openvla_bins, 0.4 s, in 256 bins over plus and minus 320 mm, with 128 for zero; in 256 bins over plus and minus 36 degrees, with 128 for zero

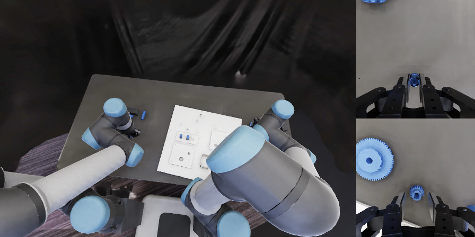R 391 90 966, -1 44 90, 20 88 -43, 31. L -240 84 953, -2 44 90, 97 21 -8, 12. Camera 951, 2 -44 -90

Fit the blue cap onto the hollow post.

128 128 128 128 128 128 92 201 115 131 128 128 128 0
